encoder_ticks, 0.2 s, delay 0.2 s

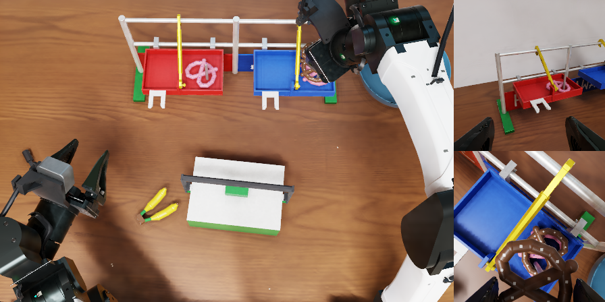R joints 14 110 107 -59 -7 -25, 456 -132 213, 41 22 -88, 60 -79 9, 50. L joints 33 32 12 16 55 1, 257 257 239, 93 -36 -4, -36 -93 0, 51. Camera 28 32 901, 33 1 -94, 1 -100 -1
2206,3301,3264,1373,1968,1763,50,2426,2413,2183,2234,2673,2061,51

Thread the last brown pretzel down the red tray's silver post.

2313,3292,3337,1362,2017,1798,48,2426,2413,2183,2234,2673,2061,51
